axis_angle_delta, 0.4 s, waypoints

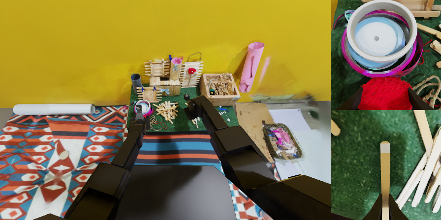R 560 -130 29, 7 1 -100, 41 -91 2, 7. L 546 156 25, 70 2 -71, 3 -100 0, 48. Base. Camera 220 23 692, 50 0 -86, 1 -100 0

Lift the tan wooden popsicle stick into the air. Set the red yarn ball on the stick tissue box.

right position: 1.2 2.0 3.9; rotation: 0.53 -0.70 0.48 6.6; gripper: 0.2
left position: -0.3 0.6 4.4; rotation: -0.21 -0.19 -0.96 2.2; gripper: 0.5
